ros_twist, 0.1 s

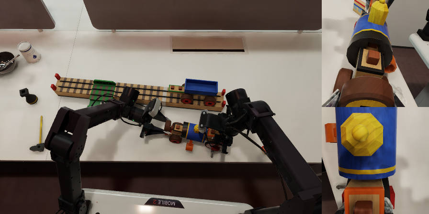R 290 -173 115, 5 27 -96, 99 -16 0, 31. L 320 15 76, -21 -95 -24, -95 15 26, 51. Camera 15 5 878, 43 4 -90, 8 -100 0

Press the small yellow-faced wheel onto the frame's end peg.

right_twist: {linear: {x: 0.000, y: 0.000, z: 0.000}, angular: {x: 0.00, y: 0.00, z: 0.00}}
right_gripper: {position: 0.000}
left_twist: {linear: {x: -0.004, y: -0.022, z: 0.001}, angular: {x: 0.00, y: 0.00, z: 0.00}}
left_gripper: {position: 0.011}
